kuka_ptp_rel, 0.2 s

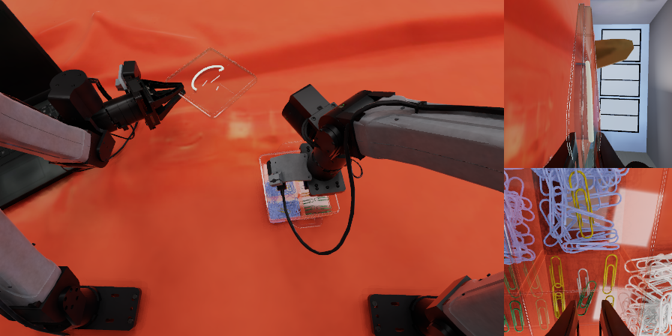R joints 37 104 62 -47 1 -61, 251 -121 31, 4 1 -100, 99 15 4, 17. L joints 0 117 41 66 56 -82, 422 171 114, 55 -83 -10, 6 -8 100, 14. Camera 50 -4 565, 39 2 -92, 3 -100 -1

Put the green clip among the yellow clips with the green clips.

R: PTP_REL {A1 0.12, A2 0.04, A3 0.23, A4 -0.16, A5 0.02, A6 0.23}
R: GRIP(17.2)
L: GRIP(8.1)
